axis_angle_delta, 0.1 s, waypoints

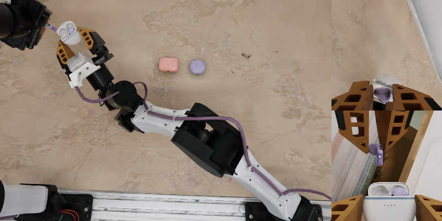R 380 245 224, 68 57 46, 43 -82 37, 49. L 376 290 281, 55 -8 -83, 70 -49 52, 15. Camera 18 16 802, 31 0 -95, 4 -100 1

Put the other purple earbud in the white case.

right position: 0.6 0.0 -1.0; rotation: -0.59 0.38 -0.71 1.5; gripper: 4.2
left position: 1.5 -0.5 -1.5; rotation: -0.11 -0.47 0.87 2.2; gripper: 1.2
